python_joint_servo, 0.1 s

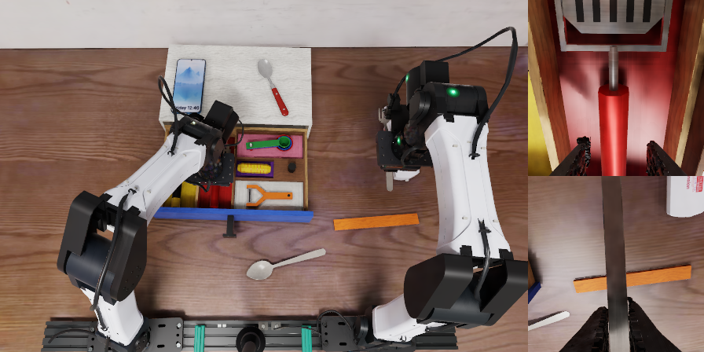R joints -6 102 98 -84 -1 -4, 329 -284 191, 2 0 -100, -4 -100 0, 11. L joints -27 115 85 -58 1 -23, 348 87 55, 3 0 -100, -5 -100 0, 33. Camera 75 -21 866, 32 -1 -95, -1 -100 1
right.servo_j([-0.097, 1.777, 1.703, -1.458, -0.011, -0.072])
right.gripper.move(0.011)
left.servo_j([-0.466, 2.015, 1.477, -1.006, 0.012, -0.405])
left.gripper.move(0.033)

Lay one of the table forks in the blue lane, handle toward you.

right.servo_j([-0.130, 1.743, 1.667, -1.484, -0.018, -0.157])
right.gripper.move(0.000)
left.servo_j([-0.474, 1.972, 1.628, -1.187, 0.015, -0.394])
left.gripper.move(0.034)
